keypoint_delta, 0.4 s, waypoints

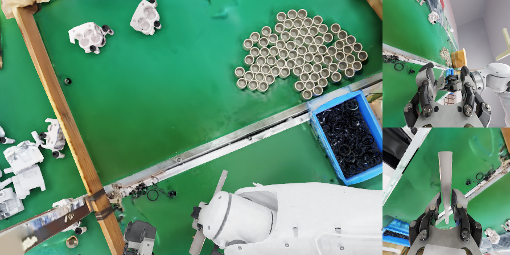R 27 710 -175, -17 96 -22, -92 -8 38, 24. L -99 619 -170, 19 19 96, 35 -93 12, 61. Camera 820, -1 100 4, 100 1 0

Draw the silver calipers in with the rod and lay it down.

R516473534466498516512501504 L512521500488481500514480507
